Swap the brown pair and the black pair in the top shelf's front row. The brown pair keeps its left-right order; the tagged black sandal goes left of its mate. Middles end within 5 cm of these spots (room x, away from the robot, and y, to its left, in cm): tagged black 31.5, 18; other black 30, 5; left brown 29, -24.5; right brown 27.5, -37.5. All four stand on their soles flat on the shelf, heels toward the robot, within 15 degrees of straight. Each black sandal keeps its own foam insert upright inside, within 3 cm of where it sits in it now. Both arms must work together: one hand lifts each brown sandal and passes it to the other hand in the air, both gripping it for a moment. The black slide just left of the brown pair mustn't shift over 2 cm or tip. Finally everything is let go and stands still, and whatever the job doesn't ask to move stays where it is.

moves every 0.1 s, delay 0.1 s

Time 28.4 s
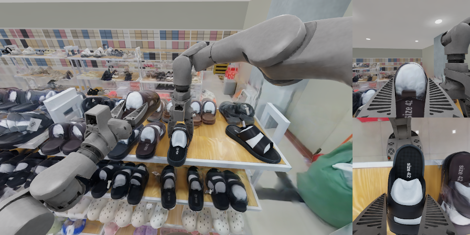C533 R505612383497600495401498515096e557513324 L462559375524494597597499476079e396571218 E500533

R503500501500499499505e497498500
R498499499
R498500497
hold
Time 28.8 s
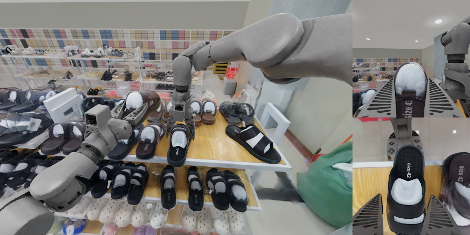C533 R504612382498600495401498514118e556512324 L462559375524494597597499476079e396571218 E500533

R502490501
R501479501
R499462501503500500500
R498452501505500500500
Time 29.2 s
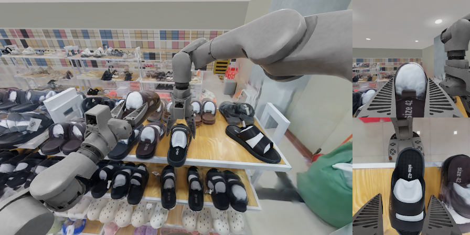C533 R505607382498600495401499513118e557508323 L462559375524494597597499476079e396571218 E500533

R501453504509501499500
R500460505511501499500
R504475505508501498500
R504488505503501499500
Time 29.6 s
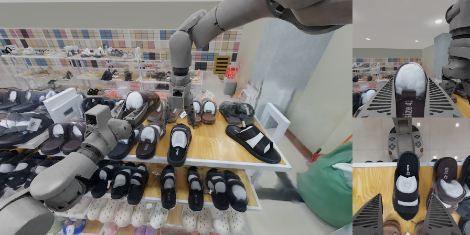C533 R503592381499600505401498512118e560489319 L462559375524494597597499476079e396571218 E500533

R504497503
R503499502
R502500501
R502500501
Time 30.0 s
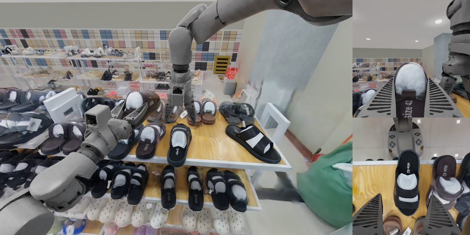C533 R504590382499600507401498513118e560486318 L462559375524494597597499476079e396571218 E500533

hold
hold
hold
hold
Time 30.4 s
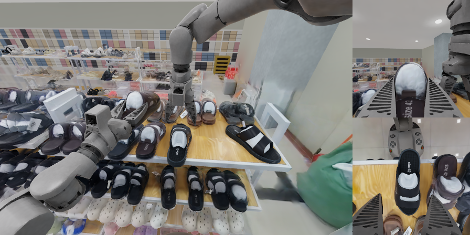C533 R504590383500600507401499513118e560486318 L462559375524494597597499476079e396571218 E500533

hold
R500500501500502501500e501498499
R501499506501505502500e503498499
R502496515503510503500e506498499
R504493524504516505500e509498500
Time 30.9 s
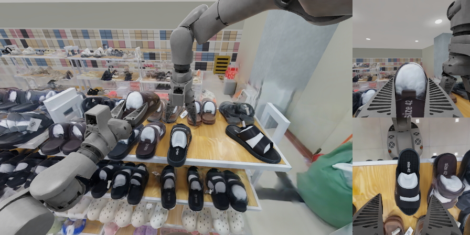C533 R505590384499600507402497518118e560486318 L462559375524494597597499476079e396571218 E500533

R507491531504520507500e511499500
R515490537504524508500e513499499
R523489542505529508500e515499499
R530489543505532508500e517499499
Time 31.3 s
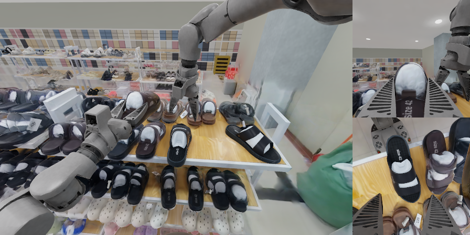C533 R509587396492599514412486545118e565485318 L462559375524494597597499476079e396571218 E500533

R541490542504535508500e518499498
R551491540504537508500e519499498
R559492536503539507500e520500497
R567494527501540507500e520500497
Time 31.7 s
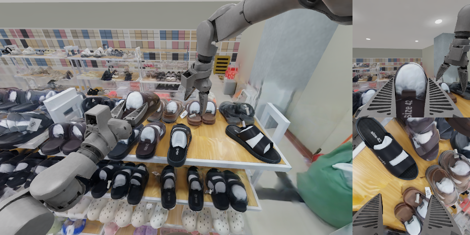C533 R522584410490597522440476577118e570485318 L462559375524494597597499476079e397571218 E500533

R573498518500541506500e521500496
R576502508499541506500e521501496
R576504497497541505500e521501496
R574507486495540505500e519502496
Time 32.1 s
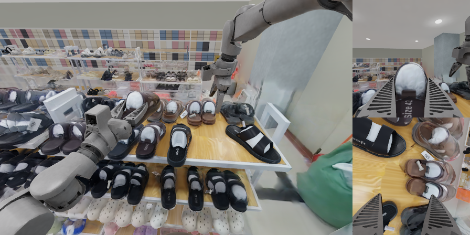C533 R553584417495596526501474597118e579486316 L462559375524494597597499476079e397571218 E500533

R567509477494538505500e518502495
R561511470493536504500e518502495
R553511465492533503500e516502495
R544510462492530503500e515502495
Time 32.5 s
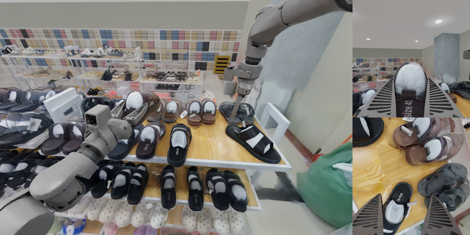C533 R579588407500598518551485585118e586487315 L462559375524494597597499476079e397571218 E500533

R534510462492526503500e514502495
R527508464493522503500e512501495
R520506470494518502500e510501496
R514504477495513501500e506501497
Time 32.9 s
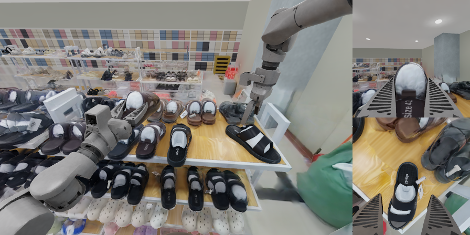C533 R590592393500600507577495564118e591488313 L462559375524494597597499476079e397571218 E500533

R509502486497508501500e504501498
R505501493499504500500e502500499
R503500497
R502500498
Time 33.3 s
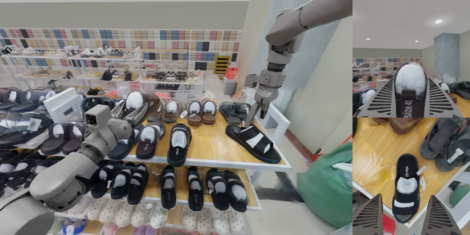C533 R593593388500600504582498557118e593488313 L462559375524494597597499476079e397571218 E500533

R501499498
R501499498
R501499498
hold
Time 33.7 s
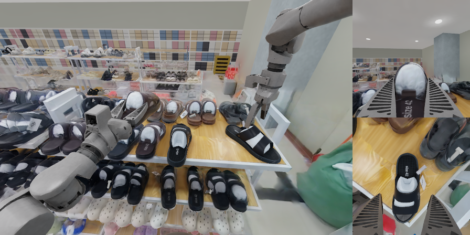C533 R593593388500600504583498556118e593488312 L462559375524494597597499476079e397571218 E500533

hold
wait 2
R500506500
R500512500
R499511499
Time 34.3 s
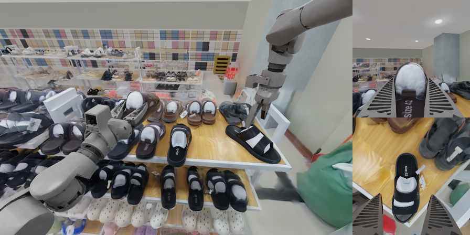C533 R594594388500600504583497555118e593488312 L462559375524494597597499476078e397571218 E500533

R499512499e507515502
R499515499499500501500e508517502
R507514495
R505512498
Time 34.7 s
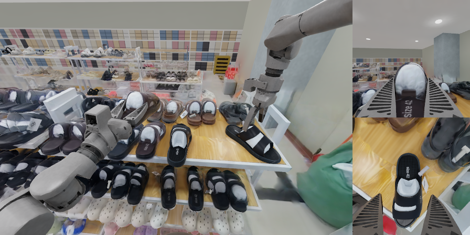C533 R592598388499600503583499555118e595492313 L462559375524494597597499476078e397571218 E500533

R504514499
R502512499
R498512499
R498515501
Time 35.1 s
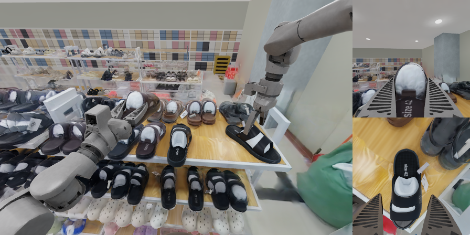C533 R594602387500600503584498555118e596494314 L462559375524494597597499476078e397571218 E500533

R498512500
R499512500
R498514501e504512501
R498512501
